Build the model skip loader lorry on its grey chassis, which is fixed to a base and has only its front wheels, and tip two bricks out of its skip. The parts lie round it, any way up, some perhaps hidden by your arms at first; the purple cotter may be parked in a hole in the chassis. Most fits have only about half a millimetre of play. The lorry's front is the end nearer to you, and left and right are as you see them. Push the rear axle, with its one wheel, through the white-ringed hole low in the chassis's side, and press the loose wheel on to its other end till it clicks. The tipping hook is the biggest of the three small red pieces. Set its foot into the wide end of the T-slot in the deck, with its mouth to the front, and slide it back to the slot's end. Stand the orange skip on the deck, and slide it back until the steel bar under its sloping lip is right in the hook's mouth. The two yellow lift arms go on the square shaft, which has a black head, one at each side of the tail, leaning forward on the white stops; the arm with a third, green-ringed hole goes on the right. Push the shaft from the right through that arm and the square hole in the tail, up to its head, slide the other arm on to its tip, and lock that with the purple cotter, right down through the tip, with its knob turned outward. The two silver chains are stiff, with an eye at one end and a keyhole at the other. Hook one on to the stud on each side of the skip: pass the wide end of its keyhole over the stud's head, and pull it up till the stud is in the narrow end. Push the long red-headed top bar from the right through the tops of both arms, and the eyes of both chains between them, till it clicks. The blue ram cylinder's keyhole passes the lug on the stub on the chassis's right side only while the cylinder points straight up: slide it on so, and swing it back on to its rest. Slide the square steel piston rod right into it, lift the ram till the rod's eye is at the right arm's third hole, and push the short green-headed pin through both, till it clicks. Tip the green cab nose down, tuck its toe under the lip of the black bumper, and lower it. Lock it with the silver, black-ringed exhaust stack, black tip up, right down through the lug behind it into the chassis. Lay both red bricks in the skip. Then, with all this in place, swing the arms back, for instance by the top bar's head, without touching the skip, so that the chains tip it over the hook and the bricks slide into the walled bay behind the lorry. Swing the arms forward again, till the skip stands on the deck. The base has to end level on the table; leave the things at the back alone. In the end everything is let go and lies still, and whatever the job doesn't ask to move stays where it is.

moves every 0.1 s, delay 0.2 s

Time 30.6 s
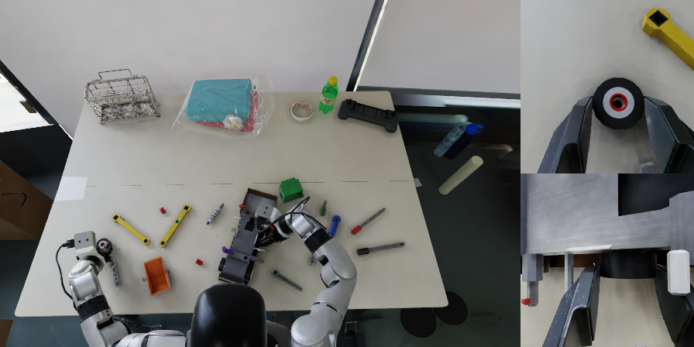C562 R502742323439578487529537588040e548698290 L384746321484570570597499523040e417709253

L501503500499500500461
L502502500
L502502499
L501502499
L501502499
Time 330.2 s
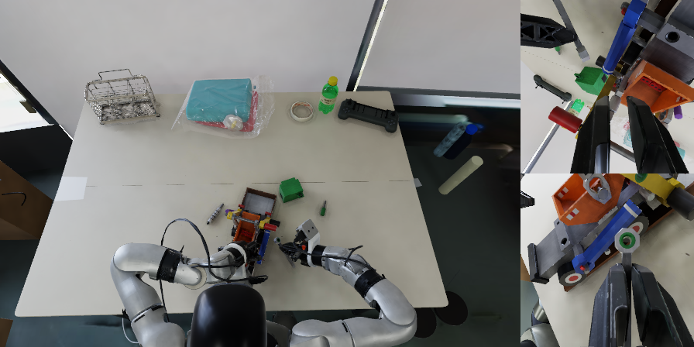C562 R516729315420549535559552561007e570685264 L497718313540575553411545505014e433678291

R509483553491525543494 L500498501
R512484553491526543494 L500498501
R512487549493524539494 L501498501
R512493544493522535494
R502500526496514522494
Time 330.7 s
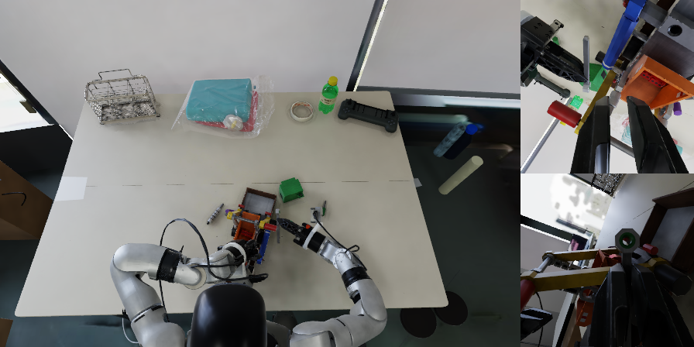C562 R515726335419505559528591530007e563705268 L497717313540574554411545504014e432679291

R492502512499508512494
R493499504502504503494
R497498502e494507498
R499494501e496504499
R499492501
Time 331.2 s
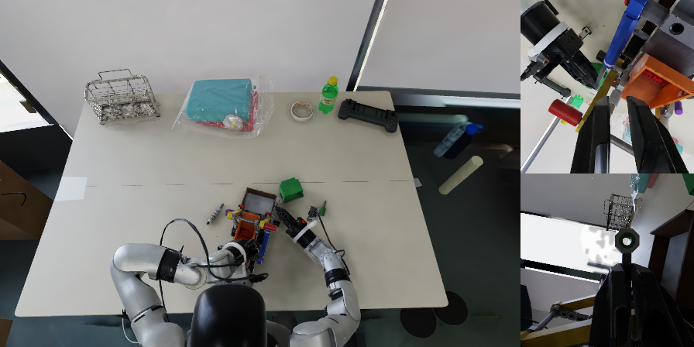C562 R513729343431491572508598520007e553716270 L497717313540573554411546505014e432678291

R500493501
R499493501
R499495501
R499495501
R500496501
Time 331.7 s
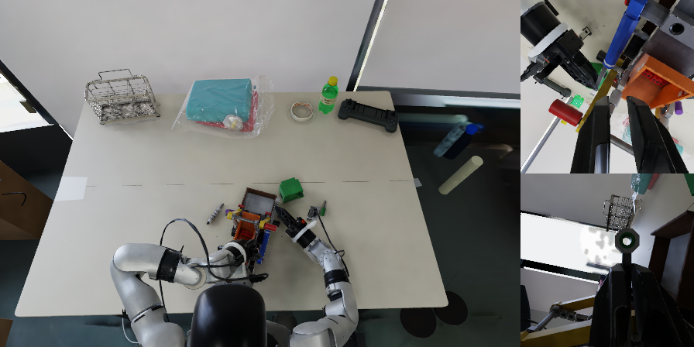C562 R513728343431491572509597521007e552716270 L497717313541573554411546505014e432678291

R500497501
hold
hold
hold
hold
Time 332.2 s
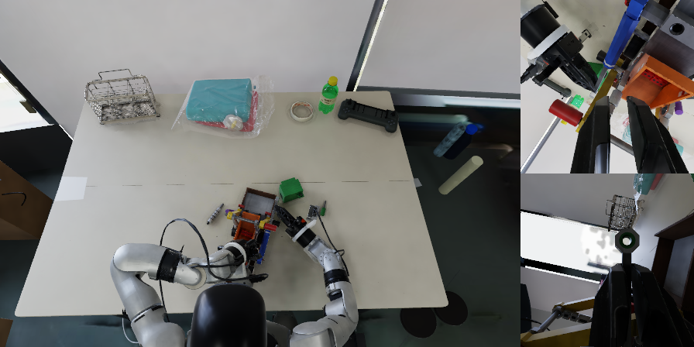C562 R513727344431489572508597522007e552716270 L497717313541573554411546505014e433679291

R499500499500499501494
R497500497
R497501497
R497501497
R499503497e492508495
R499503496e491510493
R500504495
